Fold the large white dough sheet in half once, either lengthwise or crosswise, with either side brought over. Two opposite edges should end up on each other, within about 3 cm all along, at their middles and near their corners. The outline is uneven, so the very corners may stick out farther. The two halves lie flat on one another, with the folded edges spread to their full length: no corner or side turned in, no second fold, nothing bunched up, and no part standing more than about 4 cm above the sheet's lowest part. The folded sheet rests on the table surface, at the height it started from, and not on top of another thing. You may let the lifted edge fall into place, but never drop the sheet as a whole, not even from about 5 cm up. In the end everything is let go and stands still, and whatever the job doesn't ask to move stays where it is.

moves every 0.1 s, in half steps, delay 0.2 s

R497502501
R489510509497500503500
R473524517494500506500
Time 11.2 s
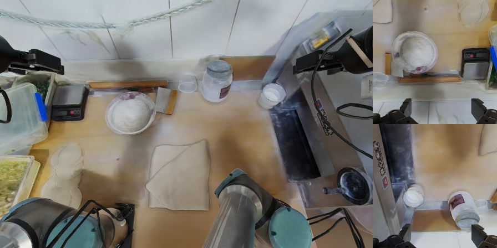C564 R582588330496588546400497497088 L415586326500588548400501498088

R453542527488500511500
R431560538483498513500
R405578545478498516500
R380596551472498516500
R351614550467500517500
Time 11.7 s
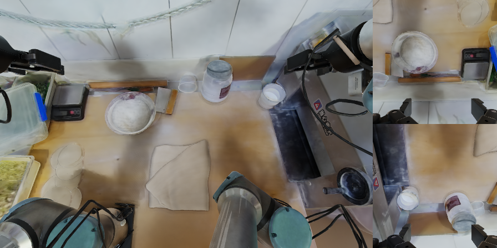C564 R578592332492590543400493497088 L415586326500588548400501498088

R324632543464500513500
R296648532461500510500
R336618520469500505500
R320628504468500500500
R303638486468500496500
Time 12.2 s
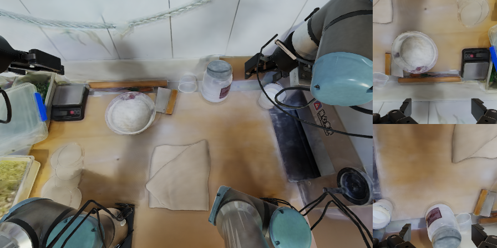C564 R555609340485595527401484498088 L415586326500588548400501498088

R274658464465500491500
R316630463472500491500
R303640439473500487500
R297648414475500481500
R339618426482500484500
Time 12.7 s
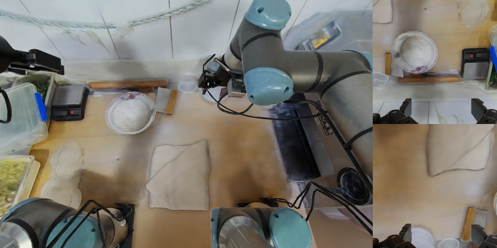C564 R526629338486598511401486501088 L415586326500588548400501498088

R328632401483500480500
R328640378487500477500
R364612396490500480500
R360622374490500478500
R365626359495498477500
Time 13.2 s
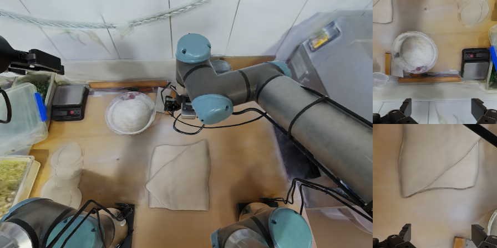C564 R499649325496600500400496502088 L415586326500588548400501498088

R367634340498498474500
R379634332501498473500
R396626335502498475500
R417608349505498478500
R438588374506498483500
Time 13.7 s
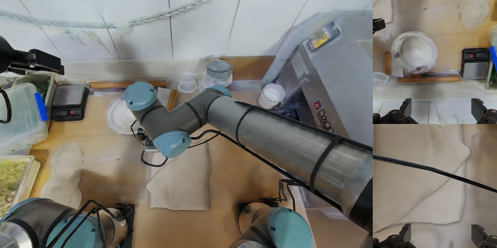C564 R479668304508600497400508501088 L415586326500588548400501498088

R459564407504498487500
R476542439503498492500
R487524464
R494514481
R497508491
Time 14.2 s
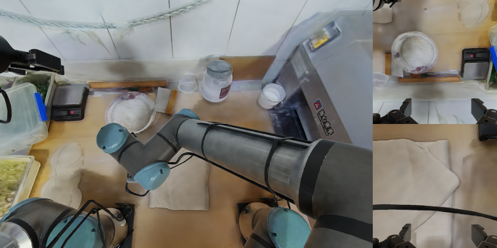C564 R470680287517599500401517500088 L415586326500588548400501498088

R499504496
hold
hold
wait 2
R499502502500500500467
R497504501500500500467
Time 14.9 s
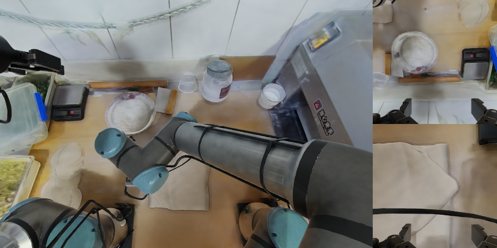C564 R469681285517599500401517500088 L415586326500588548400501498088

R497506501500500500467
R497506503
R497506503500500500476
R497506503500500500491
R495506503
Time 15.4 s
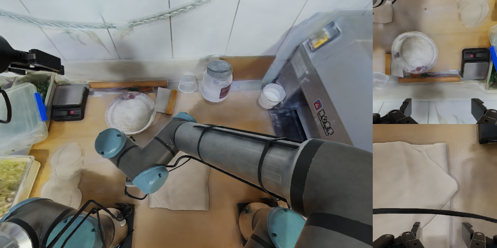C564 R469682285517598500402517500059 L415586326500588548400501498088

R495504503
R495504503
R495504503
R494504504
R494506504
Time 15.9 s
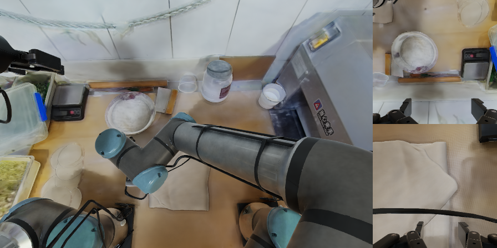C564 R469683285518598499402518500055 L415586326500588548400501498088

R494506504
R494506504
R495506503
R495504503
R495504503
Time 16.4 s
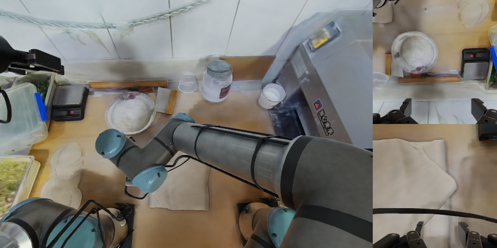C564 R469684285518598499402518500055 L415586326500588548400501498088

R495504503
R494504504
R494504504
R494506504
R494506504
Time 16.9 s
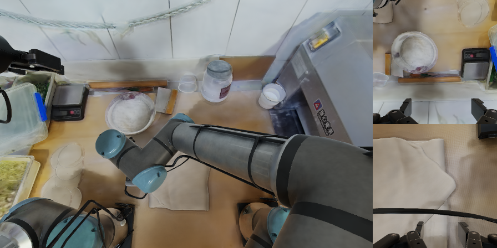C564 R468685285518598499402518500055 L415586326500588548400501498088

R494506504
R495504503
R495504503
R495504503
R494506504
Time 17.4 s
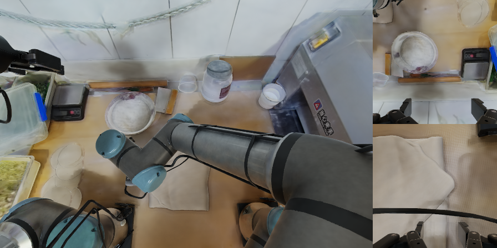C564 R468687286518598499402518500055 L415586326500588548400501498088

R494506504
R494506504
R494504504
R495504503
R495504503
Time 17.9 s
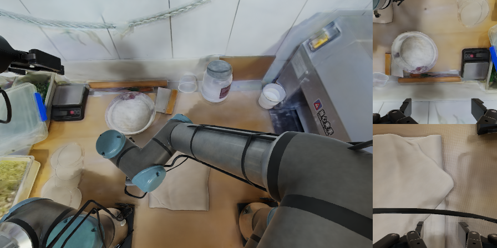C564 R467688286518598499402518500055 L415586326500588548400501498088

R495506503
R495506503
R497506503
R497506503
R497506501
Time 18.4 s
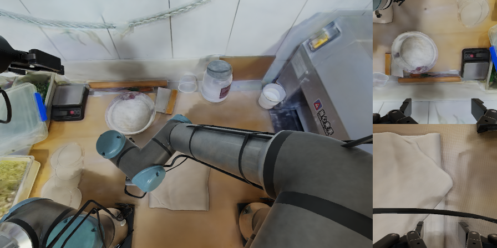C564 R467689286518598500402518500055 L415586326500588548400501498088

R497506501
R499506502
R500506500
R500508500
R500508500
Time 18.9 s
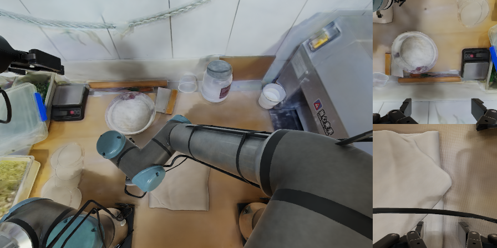C564 R467690287517598500402517500055 L415586326500588548400501498088

R500508500
R500508500
R500500500
hold
R500498500
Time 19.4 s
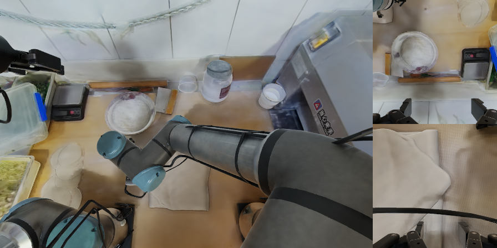C564 R466690287517599500401517500055 L415586326500588548400501498088

R500496500
R500494500
R499494502
R499494502500500500460
R497494501502500501460
R497496501501500503460
R497496501
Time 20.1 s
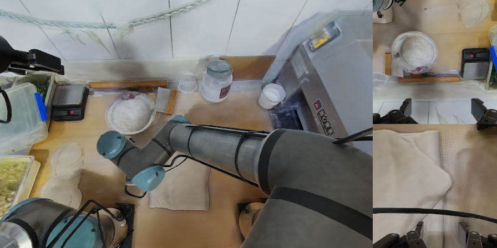C564 R467690286518598500402518500055 L415586326500588548400501498088

R497498501501500503460
R500500500500500500469
R504502499499500497484
R503502499499500497485
R504502499499500497488
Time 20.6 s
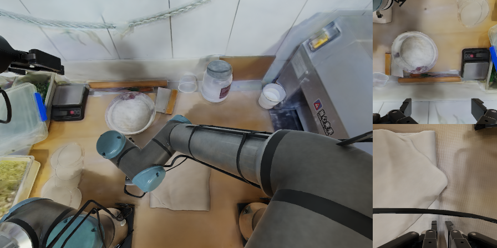C564 R466689287516599500401516500014 L415586326500588548400501498088

R503502499500500500489
R502502501500500500489
hold
hold
hold
hold
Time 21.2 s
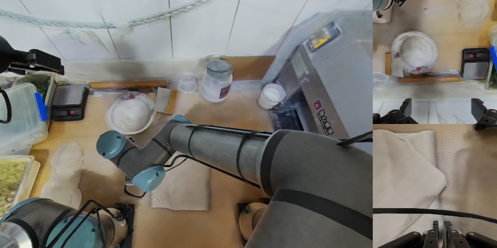C564 R466689287517599500401517500011 L415586326500588548400501498088

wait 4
R503488499
R504474499
R509452499
R513434500499500502490
R518424502501500504490
R527418502500500506490
R535418501499500508490
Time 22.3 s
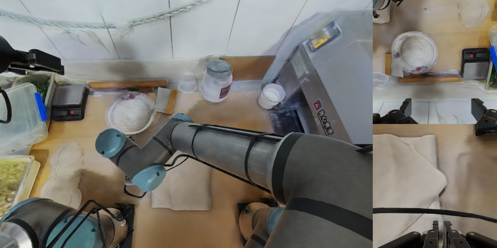C564 R467685287516599500401516500011 L415586326500588548400501498088

R544418502499500508490
R552424500499500508490
R561428499499500508490
R568436499499500508490
R574440499499500508490
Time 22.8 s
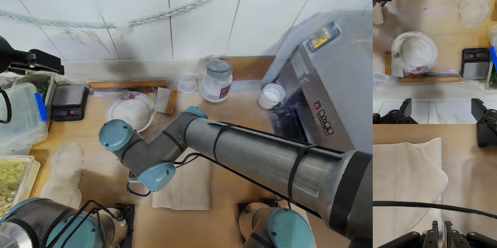C564 R473673287513599500401513500013 L415586326500588548400501498088

R500500500500500500491
R500500500500500500491
R485510499501500498491
R485510499
R489506501
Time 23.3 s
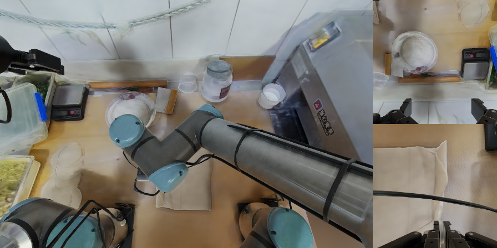C564 R478668287511599500401511500009 L415586326500588548400501498088

R494502500
R496500501
R496500501
R496500501
hold
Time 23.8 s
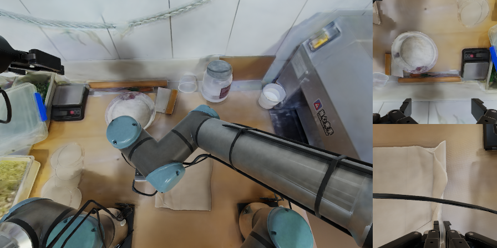C564 R477669287511599500401511500009 L415586326500588548400501498088

hold
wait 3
R521480501501502504491
R542462499500504506491
R553460499501504509491
R559464499500504506491
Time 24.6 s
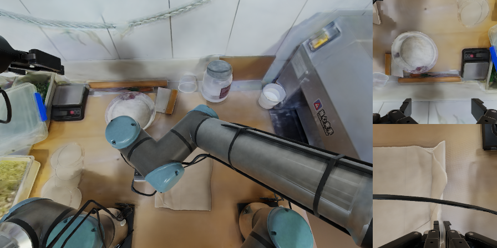C564 R476669287511599500401511500009 L415586326500588548400501498088

R558472498500502506491
R554478497
R552484496
R552488496499500504491
R552490496
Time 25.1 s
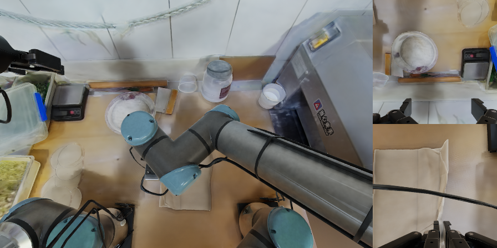C564 R484663287507600500400507502009 L415586326500588548400501498088

R552492496
R554494497499500504491
R554498497
R554500497
R554502497499500504491
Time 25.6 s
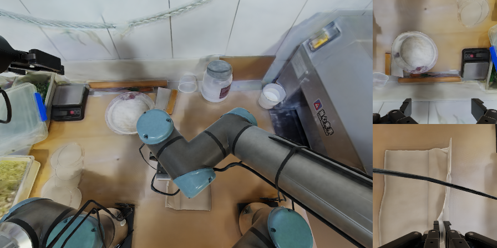C564 R491662287505600500400505502009 L415586326500588548400501498088

R541502497
R541504497
R541506497499500502491
R546508496501500503491
R549510497501500504491
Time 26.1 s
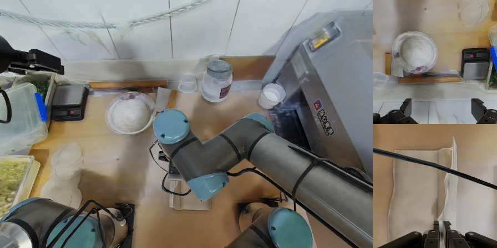C564 R498661287503600500400503501009 L415586326500588548400501498088

R549512497
R549516497
R549518497499500504491
R547518497
R547522497499500504491
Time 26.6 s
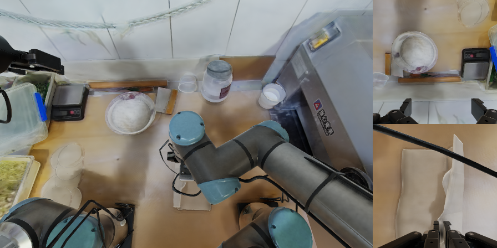C564 R505663287501600500400501501009 L415586326500588548400501498088

R546524496
R545526498501502504491
R545526498
R543528497501500504491
R540530499
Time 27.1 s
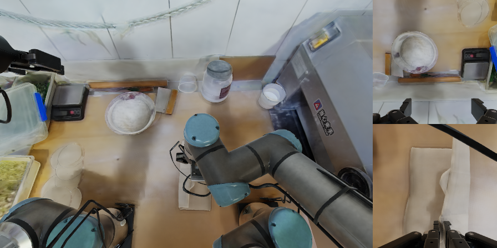C564 R512666287500600500400500501009 L415586326500588548400501498088

R539532498501500504491
R537532497
R537534497499500504491
R534536499499500504491
R532538498
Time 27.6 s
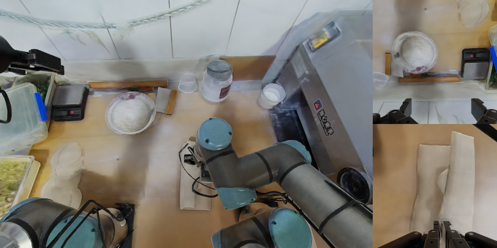C564 R517670286497600501400497501009 L415586326500588548400501498088

R530538499501500504491
R521530499
R520528498
R515528499501500504491
R515528499
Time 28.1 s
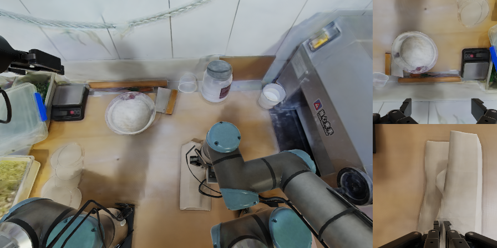C564 R522675286496600500400496501009 L415586326500588548400501498088

R513528498
R513528498
R511526497
R509522499499502502491
R507520498
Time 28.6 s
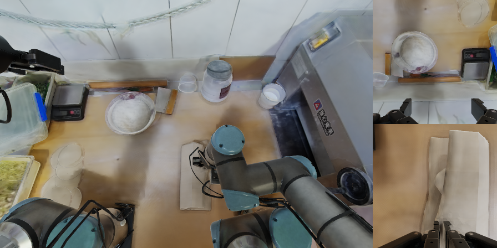C564 R524679286494600501400494501009 L415586326500588548400501498088

R507520498
R505518497
R505518497499500504491
R503516497
R503516497
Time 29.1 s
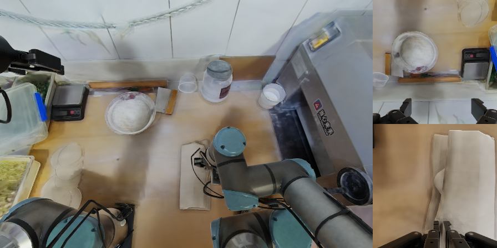C564 R525682287494600501400494502009 L415586326500588548400501498088

R501514496
R501514496
R501512496
R501512496
R499512496
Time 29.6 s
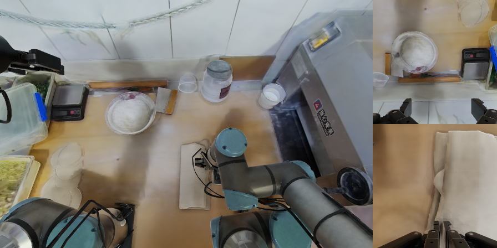C564 R526683287493600501400493502009 L415586326500588548400501498088

R499512496
R499512496
R502512494
R502512494
R502512494
